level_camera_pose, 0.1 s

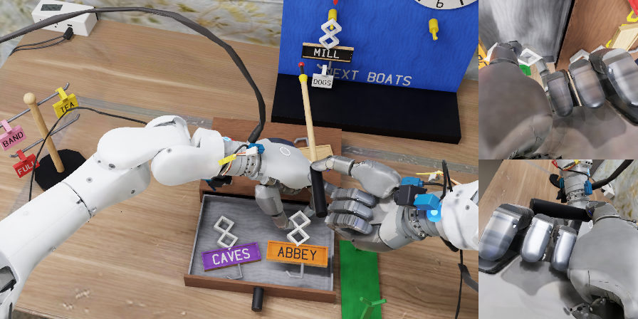R 107 630 457, -88 -4 48, 8 -99 7, 13, tips -39 -149 230, -39 -171 232, -15 -140 134, 6 -140 130, 26 -146 123. L 100 822 492, 14 98 -17, 77 0 63, 24, tips -40 154 224, -41 190 225, -16 156 126, 5 157 121, 24 162 112. Camera 883, 0 80 60, 100 0 0
R527657364412496548508401507013t500500500i500500500m500500500r500500500l500500500 L525706373514598483577500563024t500500500i500500500m500500500r500500500l500500500

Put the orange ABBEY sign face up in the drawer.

R527657364412496548508401507000 L525706373514597483577500563012
